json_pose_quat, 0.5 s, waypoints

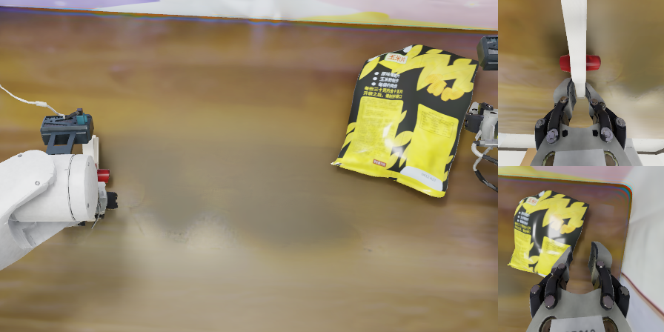R 578 -332 98, 59 4 -81, 8 -100 0, 29. L 424 231 19, 17 2 -99, 12 -99 0, 16. Camera 178 -16 1055, 30 2 -96, 6 -100 0
{"right": {"position": [0.578, -0.332, 0.098], "rotation": [0.010, -0.950, -0.037, -0.310], "gripper": 0.029}, "left": {"position": [0.424, 0.231, 0.019], "rotation": [0.006, -0.994, -0.061, -0.086], "gripper": 0.016}}

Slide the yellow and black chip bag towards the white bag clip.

{"right": {"position": [0.574, -0.338, 0.059], "rotation": [0.009, -0.951, -0.037, -0.307], "gripper": 0.000}, "left": {"gripper": 0.034}}
